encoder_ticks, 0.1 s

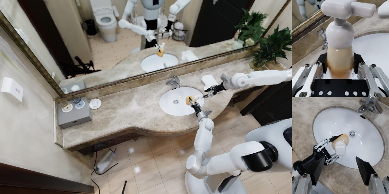R joints 40 58 -78 101 122 -38 27, 529 44 211, 34 41 -85, 67 -74 -10, 69. L joints 50 -58 17 -99 -6 21 -30, 588 98 89, 97 -16 -20, -24 -83 -50, 47. Camera 23 748 1217, 53 -19 -83, -33 -94 1
2504,2705,1166,3195,3438,1611,2350,69,2619,1391,2237,924,1977,2292,1709,47

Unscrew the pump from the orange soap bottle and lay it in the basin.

2504,2705,1166,3195,3438,1611,2349,68,2618,1392,2237,921,1978,2292,1707,4
